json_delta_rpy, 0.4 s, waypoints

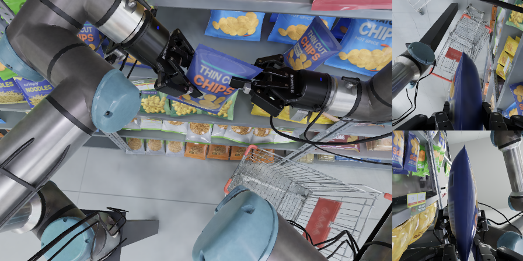R 338 -104 375, 10 99 10, -98 9 17, 24. L 339 -27 337, -18 -65 -73, 98 -8 -17, 45. Camera 75 -41 840, 31 2 -95, 6 -100 0

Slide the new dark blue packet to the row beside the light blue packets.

{"right": {"position": {"x": 0.1, "y": -0.2, "z": -0.3}, "grip": 0.00}, "left": {"position": {"x": 5.2, "y": 16.8, "z": 19.9}, "rotation": {"roll": -0.3, "pitch": 0.0, "yaw": 0.0}, "grip": 0.93}}
